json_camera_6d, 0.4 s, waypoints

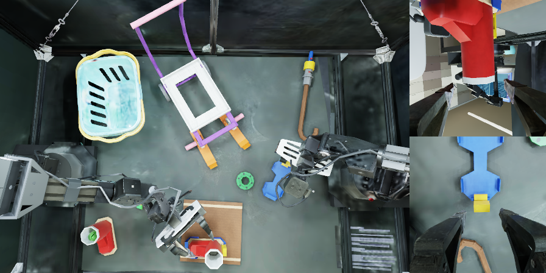R 262 78 785, -6 29 96, -90 -43 7, 40. L -10 295 699, 63 71 32, 72 -68 10, 58. Camera 866, -1 -15 -99
{"right": {"position": [0.262, 0.078, 0.785], "rotation": [-0.433, 0.855, -0.286, -0.899, -0.432, 0.071], "gripper": 0.040}, "left": {"position": [-0.010, 0.295, 0.699], "rotation": [-0.285, -0.169, 0.943, 0.725, -0.682, 0.097], "gripper": 0.058}}

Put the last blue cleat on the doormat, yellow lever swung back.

{"right": {"position": [0.261, 0.083, 0.802], "rotation": [-0.431, 0.856, -0.287, -0.900, -0.430, 0.069], "gripper": 0.041}, "left": {"position": [-0.010, 0.295, 0.698], "rotation": [-0.285, -0.168, 0.944, 0.724, -0.683, 0.097], "gripper": 0.059}}
